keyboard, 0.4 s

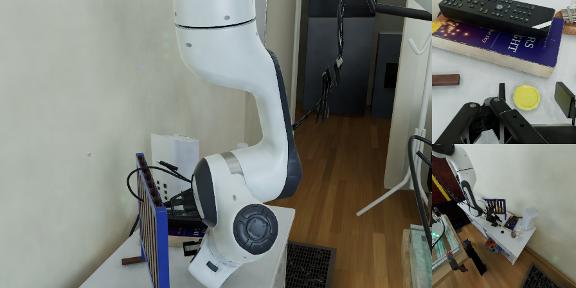R -14 493 820, -21 57 80, 97 1 25, 58. Camera 524, 0 30 95, 100 0 0

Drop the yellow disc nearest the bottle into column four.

> f4 x2
